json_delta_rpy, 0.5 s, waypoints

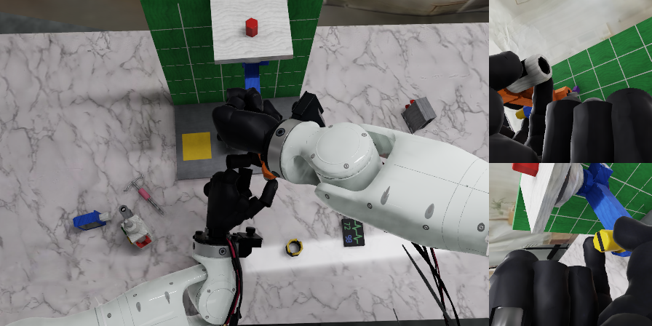R 487 -40 375, 65 -21 -73, -28 -96 2, 14, tips -10 -142 194, 1 -155 181, -30 -137 94, -13 -136 82, 2 -128 80. L 406 -70 273, 27 -91 32, 95 30 3, 21, tips -29 151 184, -20 170 179, -29 139 86, -18 136 76, 1 130 70. Camera 165 -24 1124, 29 0 -96, -2 -100 0

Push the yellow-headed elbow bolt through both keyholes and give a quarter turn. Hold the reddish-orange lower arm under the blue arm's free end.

{"right": {"position": {"x": -3.1, "y": -2.9, "z": -1.6}, "rotation": {"roll": -0.8, "pitch": 0.9, "yaw": 19.8}, "grip": 0.00, "thumb": {"thumb_x": 0.0, "thumb_y": 0.1, "thumb_z": 0.1}, "index": {"index_x": -0.2, "index_y": -0.6, "index_z": 0.5}}, "left": {"position": {"x": 2.6, "y": -7.6, "z": 0.0}, "rotation": {"roll": -0.4, "pitch": 0.0, "yaw": 4.9}, "grip": 0.00, "thumb": {"thumb_x": -0.4, "thumb_y": 0.0, "thumb_z": 0.0}, "index": {"index_x": -0.1, "index_y": 0.2, "index_z": 0.1}}}
